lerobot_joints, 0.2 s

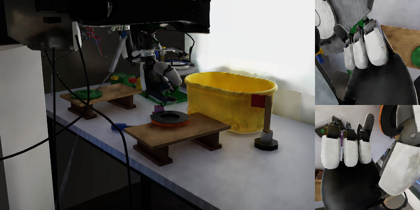R joints -7 -108 72 -9 -85 -91, 335 -57 130, -22 -90 -38, -8 -37 93, 46, tips 33 109 76, 35 38 82, 22 77 10, 38 76 -3, 52 74 -17. L joints 4 -47 68 -7 76 -100, 488 220 188, 92 -16 -35, -35 4 -94, 24, tips 33 -93 73, 34 -43 75, 21 -71 12, 36 -70 -1, 51 -70 -13. Camera -400 -886 438, 60 74 -30, 78 -63 0
{"right_j1.pos": -7.4, "right_j2.pos": -107.5, "right_j3.pos": 71.7, "right_j4.pos": -8.6, "right_j5.pos": -84.8, "right_j6.pos": -90.9, "right_grip.pos": 49, "right_thumb_x.pos": 32.6, "right_thumb_y.pos": 109.5, "right_thumb_z.pos": 75.8, "right_index_x.pos": 35.0, "right_index_y.pos": 38.4, "right_index_z.pos": 81.6, "right_middle_x.pos": 22.3, "right_middle_y.pos": 77.3, "right_middle_z.pos": 9.7, "right_ring_x.pos": 38.3, "right_ring_y.pos": 75.7, "right_ring_z.pos": -3.1, "right_little_x.pos": 51.7, "right_little_y.pos": 74.0, "right_little_z.pos": -17.4, "left_j1.pos": 4.2, "left_j2.pos": -47.4, "left_j3.pos": 68.3, "left_j4.pos": -6.9, "left_j5.pos": 76.5, "left_j6.pos": -99.8, "left_grip.pos": 26, "left_thumb_x.pos": 32.9, "left_thumb_y.pos": -93.4, "left_thumb_z.pos": 73.3, "left_index_x.pos": 33.5, "left_index_y.pos": -43.0, "left_index_z.pos": 75.4, "left_middle_x.pos": 21.3, "left_middle_y.pos": -70.9, "left_middle_z.pos": 11.7, "left_ring_x.pos": 35.5, "left_ring_y.pos": -69.9, "left_ring_z.pos": -0.6, "left_little_x.pos": 51.2, "left_little_y.pos": -69.6, "left_little_z.pos": -12.8}

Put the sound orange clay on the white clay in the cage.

{"right_j1.pos": -10.8, "right_j2.pos": -109.9, "right_j3.pos": 69.8, "right_j4.pos": -11.6, "right_j5.pos": -84.5, "right_j6.pos": -88.7, "right_grip.pos": 46, "right_thumb_x.pos": 32.6, "right_thumb_y.pos": 109.9, "right_thumb_z.pos": 75.8, "right_index_x.pos": 35.0, "right_index_y.pos": 38.0, "right_index_z.pos": 81.7, "right_middle_x.pos": 22.3, "right_middle_y.pos": 77.3, "right_middle_z.pos": 9.7, "right_ring_x.pos": 38.3, "right_ring_y.pos": 75.8, "right_ring_z.pos": -3.1, "right_little_x.pos": 51.8, "right_little_y.pos": 74.0, "right_little_z.pos": -17.4, "left_j1.pos": 4.2, "left_j2.pos": -47.4, "left_j3.pos": 68.3, "left_j4.pos": -6.9, "left_j5.pos": 76.5, "left_j6.pos": -99.8, "left_grip.pos": 32, "left_thumb_x.pos": 32.9, "left_thumb_y.pos": -92.8, "left_thumb_z.pos": 73.2, "left_index_x.pos": 33.5, "left_index_y.pos": -43.4, "left_index_z.pos": 75.3, "left_middle_x.pos": 21.3, "left_middle_y.pos": -70.9, "left_middle_z.pos": 11.7, "left_ring_x.pos": 35.5, "left_ring_y.pos": -69.9, "left_ring_z.pos": -0.6, "left_little_x.pos": 51.2, "left_little_y.pos": -69.6, "left_little_z.pos": -12.7}
